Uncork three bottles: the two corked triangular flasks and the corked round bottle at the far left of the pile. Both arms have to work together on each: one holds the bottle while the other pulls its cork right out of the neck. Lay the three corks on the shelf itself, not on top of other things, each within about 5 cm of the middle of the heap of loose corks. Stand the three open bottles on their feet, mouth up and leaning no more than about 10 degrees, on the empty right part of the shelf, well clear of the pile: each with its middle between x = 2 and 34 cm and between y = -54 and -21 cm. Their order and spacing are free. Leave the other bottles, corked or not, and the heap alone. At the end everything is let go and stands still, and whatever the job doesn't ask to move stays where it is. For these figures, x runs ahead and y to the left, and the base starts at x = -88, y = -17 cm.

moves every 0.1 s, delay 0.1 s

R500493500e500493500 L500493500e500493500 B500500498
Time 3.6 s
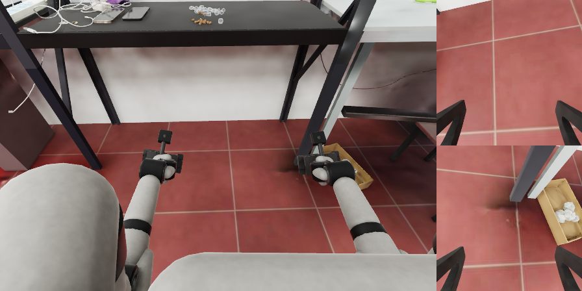C545 R592655386516566574598479498090e577601269 L452655390492566575598518495089e458602273

R502486499e501486499 L498485500e500486499
R502480499e501480499 L499479500e500481499
R502479499e501478499 L499477500e500478499
R503479499e500478499 L499477499e500478499
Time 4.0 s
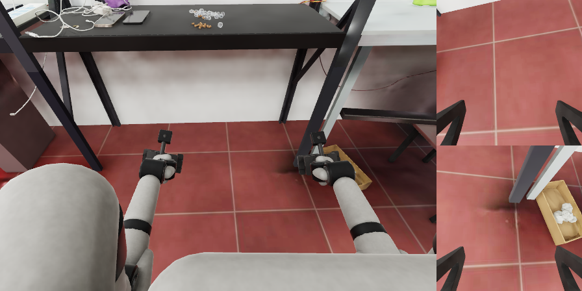C547 R592658376516566574598479498090e578605259 L452658379491566575598518496089e459606261

R502478499e500478499 L499477499e500478499
R502478499e501478499 L499477500e500478499
R502478499e501478499 L498477500e500478500
R502478499e501478499 L499477500e500478499
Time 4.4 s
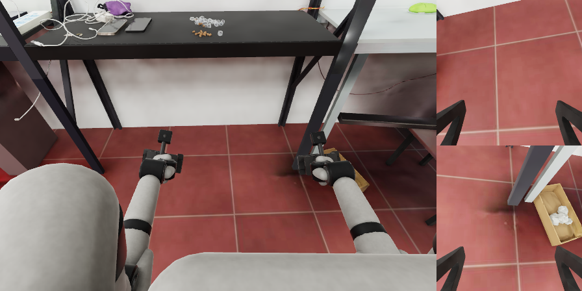C546 R589653384515566574598479500090e576601267 L449654386490566575598518497089e457601268

R502478499e501477499 L499477499e500478499
R502479499e500477499 L498477499e500478499
R502478499e500477499 L499478499e500478499
R502478499e501478499 L498477500e500478500
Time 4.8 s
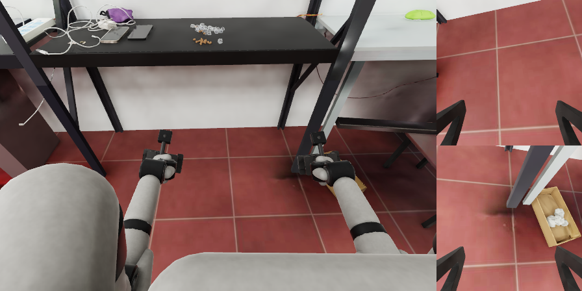C545 R589654384515566574598479500090e576601267 L449654386490566575598518497089e457601268

R502478499e501478499 L499477500e500478500
R502478499e501478499 L498477500e500478499
R502478499e501477499 L499477499e500478499
R503478499e500477499 L499477499e500478499
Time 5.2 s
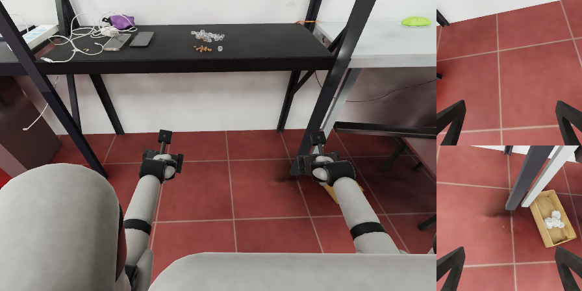C546 R590656383515566574598479499090e576604266 L450657386491566575598518496089e457604268

R502478499e500477499 L498478499e500478499
R502478499e501478499 L499478500e500478500
R502478499e501478499 L498477500e500478500
R502478499e501478499 L499476500e500478499
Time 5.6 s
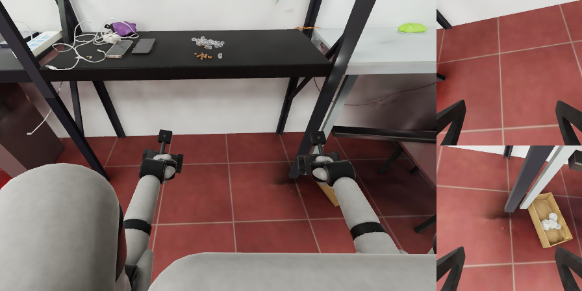C546 R586655385515566574598479499090e572602268 L446655387491566575598518496089e453602270

R502479499e500478499 L499477500e500478499
R502478499e500478499 L499477500e500478499
R502478499e501477499 L499477499e500478499
R502479499e501477499 L499477499e500478499
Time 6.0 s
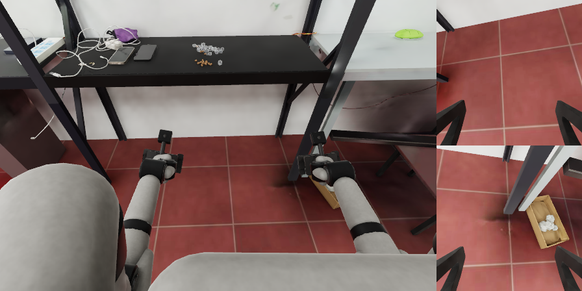C546 R589656384515566574598479499090e575603267 L449656387491566575598518496089e456604269

R502478499e501477499 L499477500e500478499
R502478499e500478499 L499477500e500478500
R502478499e500478499 L498477500e500478499
R502478499e501477499 L499478499e500478499
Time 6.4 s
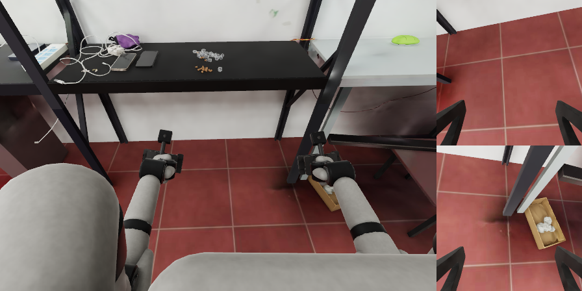C546 R592657384515566574598479499090e579605267 L452658387491566575598518496089e459605269

R502478499e501477499 L498477499e500478499
R503478499e501477499 L499477500e500478499
R502478499e500478499 L499477500e500478500
R502478499e500478499 L499477500e500478499
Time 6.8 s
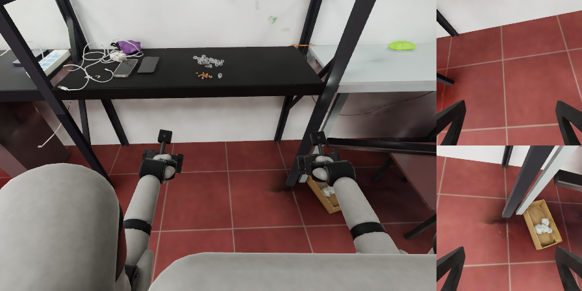C545 R592657385515566574598479499090e578604268 L452657387491566575598518496089e459605270

R502478499e501478499 L499477500e500478499
R502478499e501478499 L499477500e500478499
R502478499e501477499 L499477500e500478499
R502484499e500483499 L499483499e500484499
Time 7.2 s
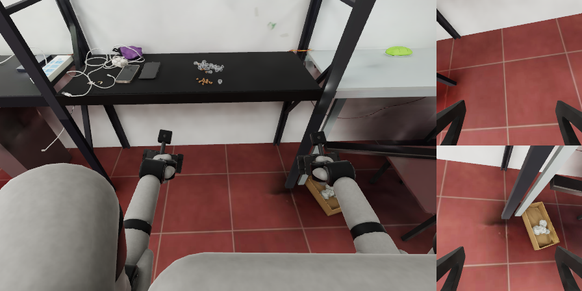C545 R590655385515566574598479499090e576603268 L450655387491566575598518496089e457603270

R502491499e500490499 L499489499e500491499
R502497498e500496499 L499496499e500496499
R502499498e501497499 L499498500e500498500
R503499499e501498499 L499498500e501498500
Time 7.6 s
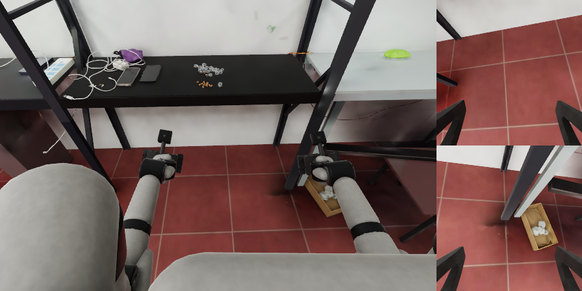C546 R590660381517566574598479497090e575607264 L451660386492566575598518494089e456608268

R502499499e500498500 L499498499e501498499
R502499499 L498499499
L499498500
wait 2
R497496499498498499500 L501495498500503499500
R493493498497496497500 L503491497501505499500
R484488496494492495494 L507483492501511497491
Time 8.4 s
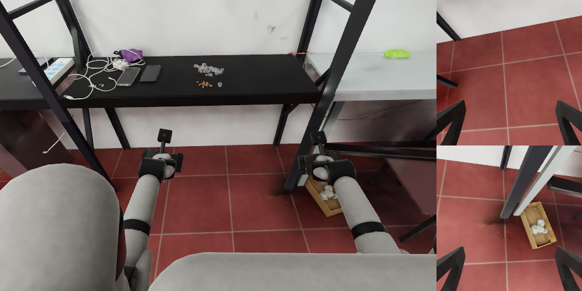C546 R590659380516567572597477499090e576607264 L451657386494565576598518492089e453607266

R478483496491489493494 L511479488501516495491
R477477497490487491492 L511476485502518495487
R478475497490486490500 L511476485501518495493
R478476496490486490493 L511475484501518495488
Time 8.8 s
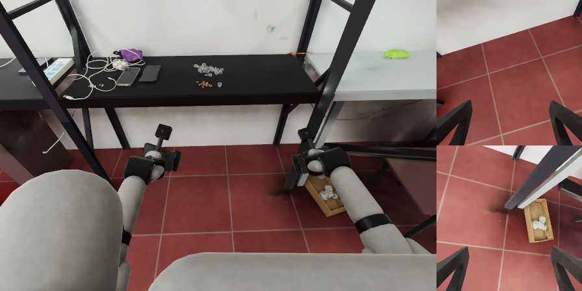C546 R579653377512576564593468520079e582603267 L456648381518563576594511469072e444606260

R479477496490487490500 L511472486502519495492
R479476497490487490493 L511473486502519495488
R478475498490487490495 L511473486502519495492
R478474498490487491492 L512472486503519495488
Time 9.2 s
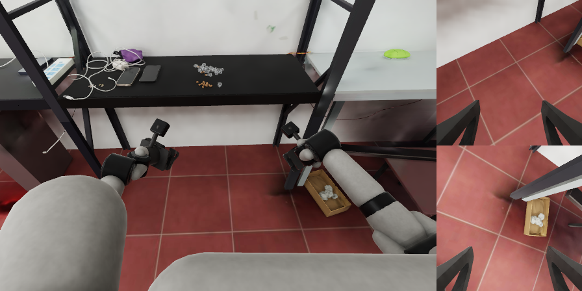C546 R569646374511584552582462543070e588594275 L461637376542559569584505446056e434601256

R479474498490487491495 L512472486503519495492
R480474498490487490493 L512473485502518495488
R481476498490488490500 L513472486502519495492
R480475499490488490493 L513471486503519495488
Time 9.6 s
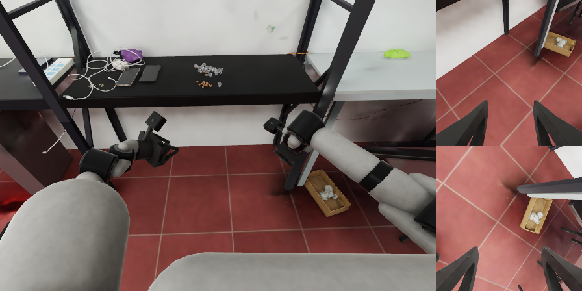C546 R559638372513590541567461564060e589580286 L466626370563553557567501426040e427596254

R479475499490488491500 L512471487503519495492
R475474499490487491493 L512469487503519494488
R474473499490487491500 L512469487502519494492
R474473499490488491493 L508471491503516496490
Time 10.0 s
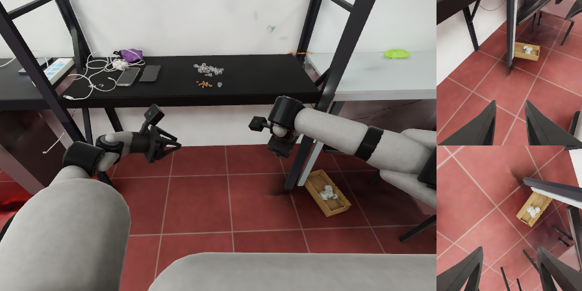C546 R550631369520594528548465580051e585562296 L472616364580545539544498410024e423592254

R474472499490488492495 L507474492503514496495
R472473499490487492492e465445517 L505483495502509497500
R472473499490486492495e461447513 L501489498501504499500
R470471500491486492493 L500494500
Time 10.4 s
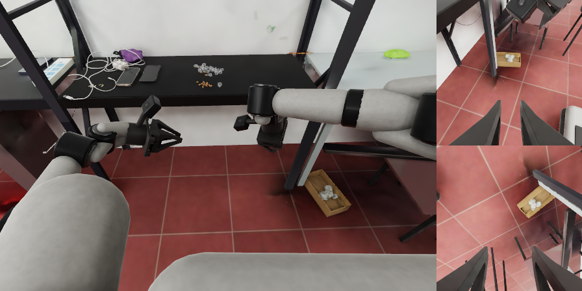C546 R542624366528595515531476592041e573544303 L474610361586541529532499405019e422590256

R469471500491486491500 L499495501
R471475498490486491493 L500495501
R474478499492487493495 L500496500
R480482501495491495500 L500497500
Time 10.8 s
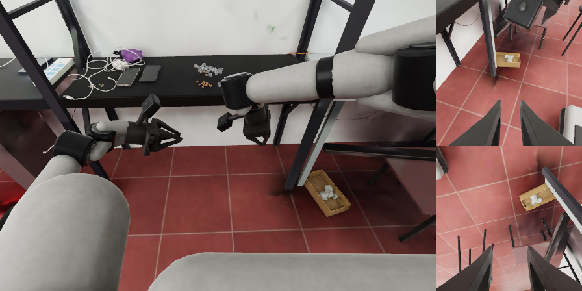C546 R531615365536593508511488599031e560531305 L474609361586541529532499405019e422590256

R486486500495493495500 L499497500
R488489499495494496500 L500497500
R488489500496494497500 L500497501
R490490501498495497500 L500497501
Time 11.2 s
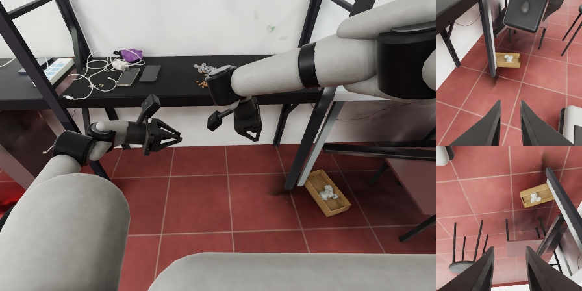C546 R527611364540592504503494600031e553526304 L474609361587541529532499405019e422590257

R493492500498496497500 L500498500
R494494500498496498500
R494494501498496498495
R495494501498497497495
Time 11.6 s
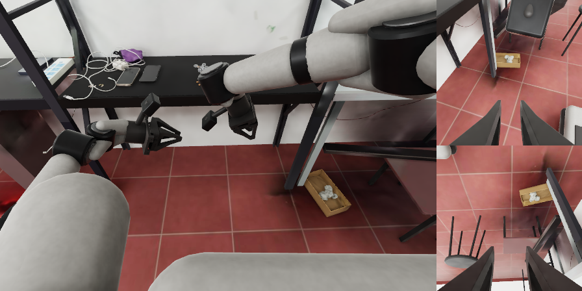C546 R524610364542591503498497600029e550524304 L474609361587541529532499405019e422589257

R494493500498497498500
R495495501499497499500
R498496501
R499498501
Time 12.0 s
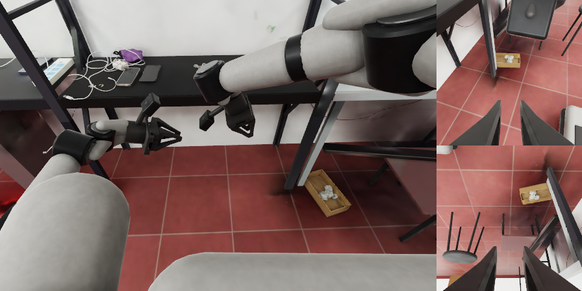C546 R523608364544590503496499600026e548524303 L474609361587541529532499405019e422589257

R499498501
R499498500
R499498501
R499498501
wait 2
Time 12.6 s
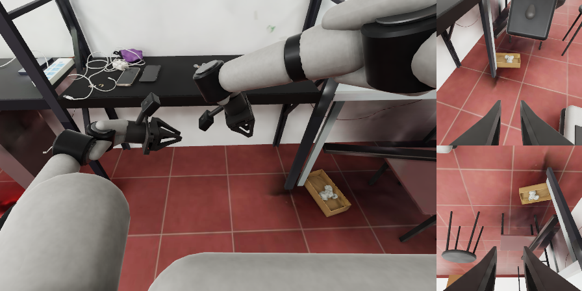C546 R523608364544590503495499600026e548524304 L474609361587541529532499405019e421589257

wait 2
B505501501
B510502501
B514503501
B518503500
B519504500
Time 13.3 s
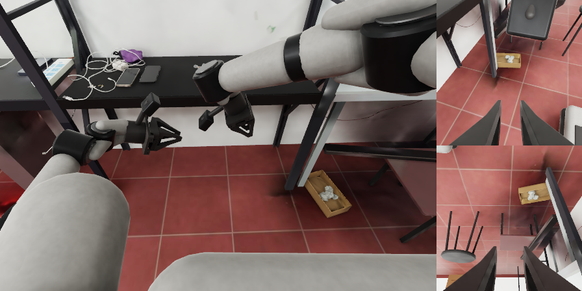C546 R523608365544590503495499600026e547524305 L474609363587541529532499405019e421589258

B519504500
B519504501
B519504501
B519504501
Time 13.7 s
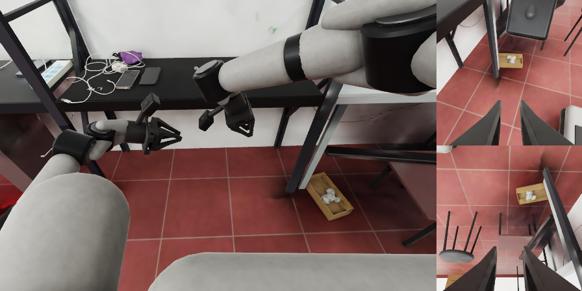C545 R522605367544590504494499600026e548520307 L473605364586541530533499406019e422586258

B519504501
B519504501
B520504501
B520504500
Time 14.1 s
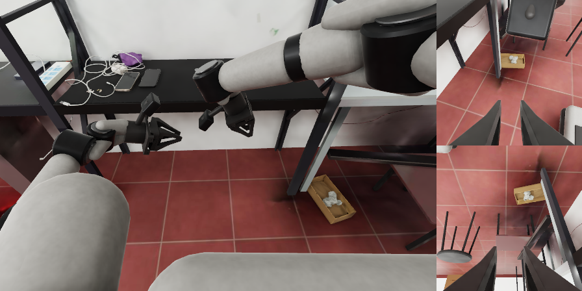C546 R523605365544590504493499600026e549520305 L474605362586541530533499406019e423586256

B520504501
B519504501
B519504501
B519504501
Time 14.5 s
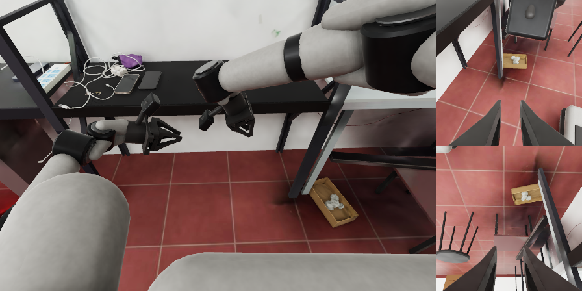C546 R523605366544590503494499600026e548521306 L474606364586541529533499405019e423586258

B519504501
B519505501
B519505501
B519505501
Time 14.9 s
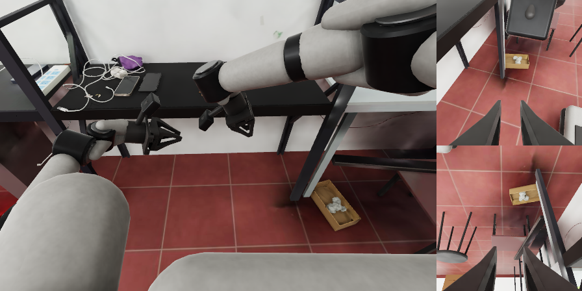C546 R522605367544590504493499600026e547520307 L473605364586541530533499406019e422586258

B520504501
B520504501
B520504501
B519504501
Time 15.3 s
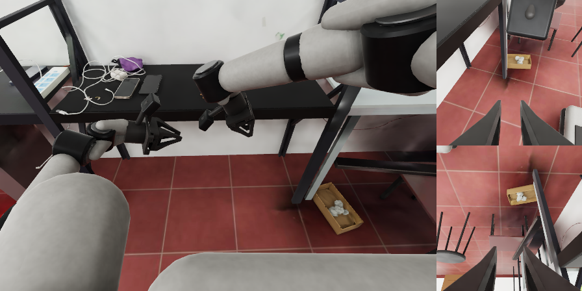C546 R521604367544590504493499600026e547520307 L473605364586541530534499406019e422585258

B519504501
B519504500
B519504501
B519504501
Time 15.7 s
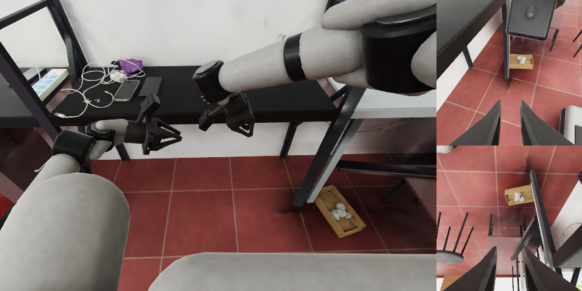C546 R522606367544590504493499600026e548521308 L473606364586541530534499406019e423587258

B519504501
B519504501
B519504501
B520504501
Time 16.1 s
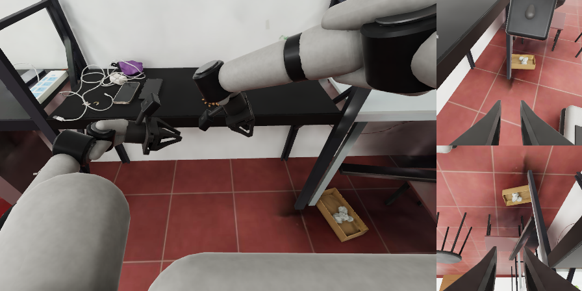C546 R518604368544590504494499600026e544520308 L470605365586541530533499406019e419585259

B520504501
B520504501
B519504500
B519505500
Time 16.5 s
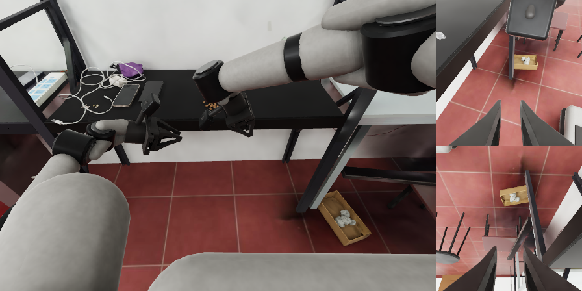C545 R524605366544590504493499600026e550521306 L475606363586541530533499406019e425587257

B519505501
B519505501
B519504501
B519504501
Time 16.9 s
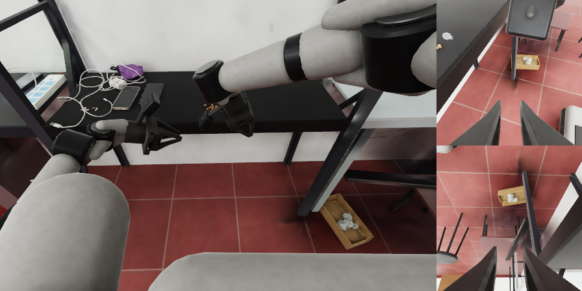C545 R525599367544590504493499600026e551514307 L476599364586541530534499406019e426580258

B519504501
B519504501
B520504501
B520504501
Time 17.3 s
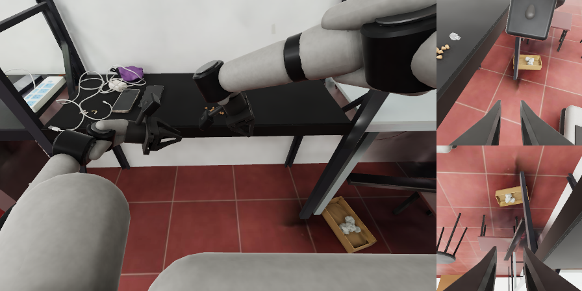C545 R521600369544590504493499600026e547515309 L472600365586541531534499406019e422581259

B520504501
B519504501
B519504500
B519504500
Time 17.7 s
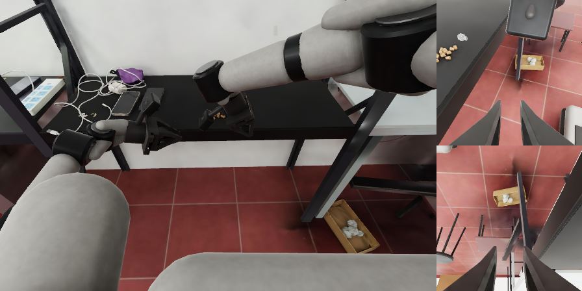C546 R525605363544590504494499600026e551521303 L476606359586541530533499406019e425586254

B519504501
B519504501
B519504501
B519504501
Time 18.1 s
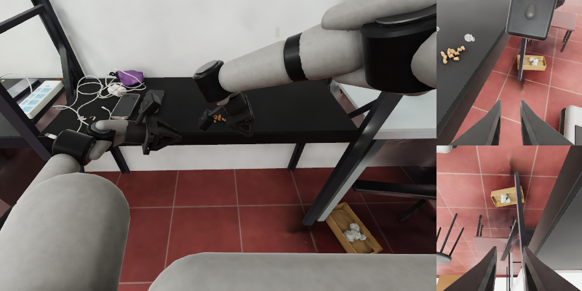C546 R520607369544590504493499600026e546522309 L472607366586541530534499406019e421588260

B520505501
B520505501
B520505501
B520504501
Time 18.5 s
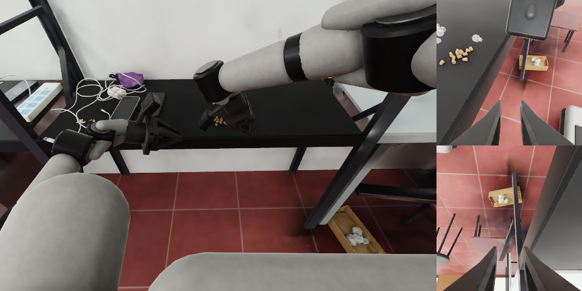C546 R520603365544590504493499600026e546519305 L471604361586541531534499406019e422585255

B519504501
B519504501
B519504501
B519504501
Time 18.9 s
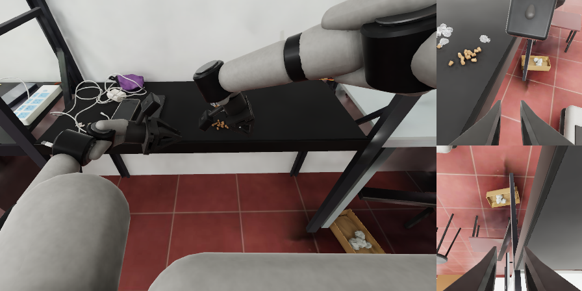C545 R522603365544590504493499600026e548518305 L474603362586541530533499406019e423584256

B519504501
B519504501
B519504500
B519504501
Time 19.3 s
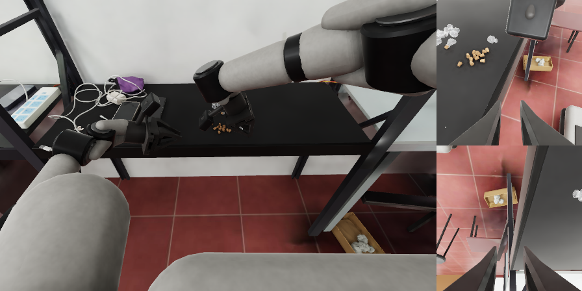C546 R521604366544590504493499600026e547520306 L472605362586541530534499406019e422585257

B519504501
B519504501
B520504501
B520504501
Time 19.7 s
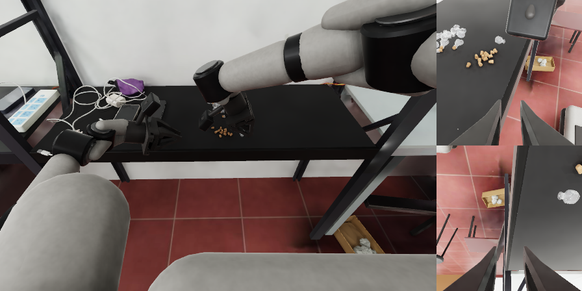C546 R522605366544590504493499600026e548520307 L473605363586541530534499406019e423586257

B520504501
B519504501
B519505501
B519505501
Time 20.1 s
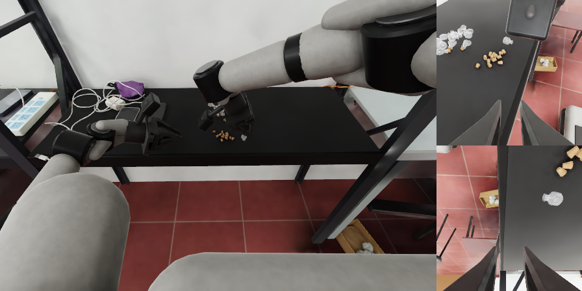C546 R524605363544590503494499600026e549520303 L475605360586541529532499405019e423586255

B519505501
B520504501
B519504501
B519504501
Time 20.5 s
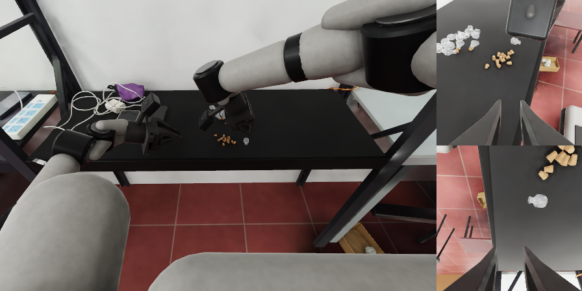C546 R521603366544590504493499600026e547519306 L473604363586541530534499406019e422585257

B519504501
B519504500
B520504501
B520504501
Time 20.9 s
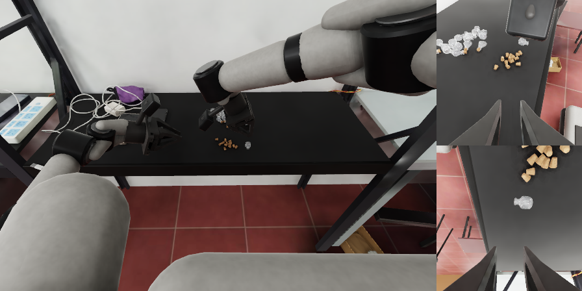C546 R520607367544590504494499600026e546522307 L471607364586541530533499406019e420588258

B520504501
B519504501
B519504501
B519504501
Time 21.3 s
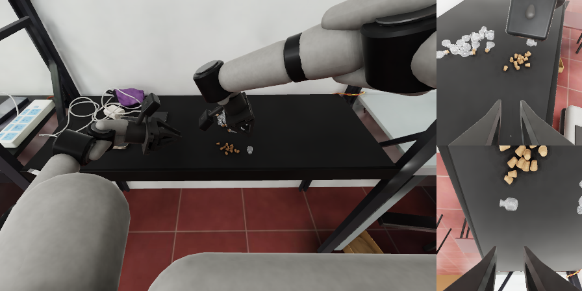C545 R518604365544590504494499600026e543519305 L469604362586541530533499406019e418585256

B519504501
B519504501
B519504501
B519504501
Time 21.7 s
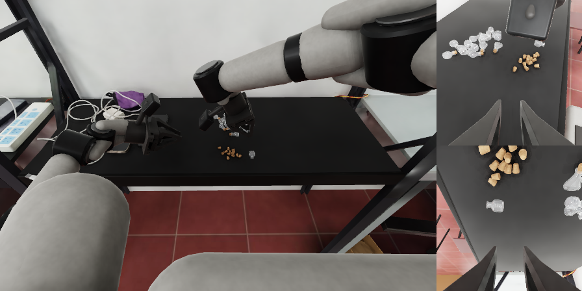C545 R523604370544590504493499600026e549519311 L474604367586541530534499406019e423585261

B519504501
B520504501
B520505500
B520505500
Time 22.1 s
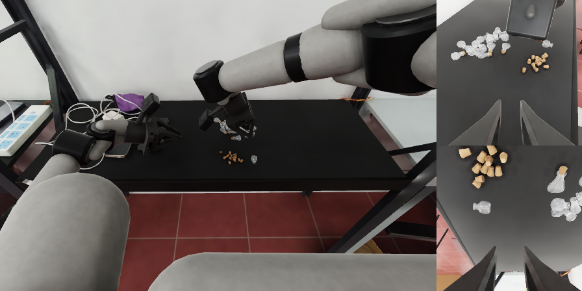C546 R520605367544590504493499600026e546521307 L471606364586541530534499406019e420587258

B519505501
B519504501
B519504501
B519504501
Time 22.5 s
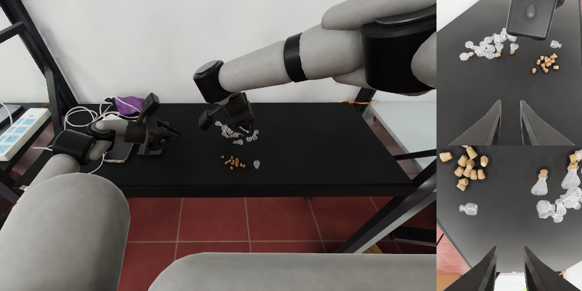C546 R523604366544590504493499600026e549519306 L474604362586541531534499406019e424585257

B519504501
B519504501
B515503501
B510502500
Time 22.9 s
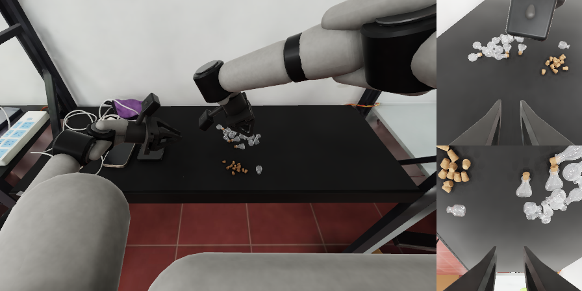C546 R522604367544590504493499600026e548519306 L473604363586541530534499406019e423585257

B505501500
hold
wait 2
R499502501
R497506503
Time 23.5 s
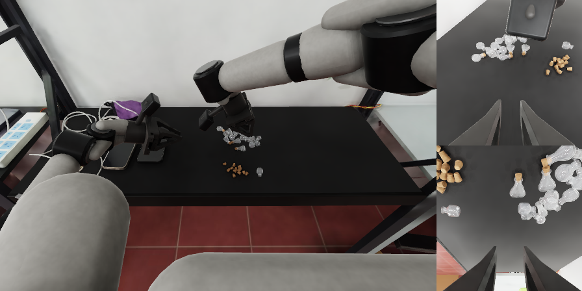C545 R521603366544590503495499600026e546519306 L472603363587541529532499405019e420584259

R495511505
R494516503
R494514501
R496511501
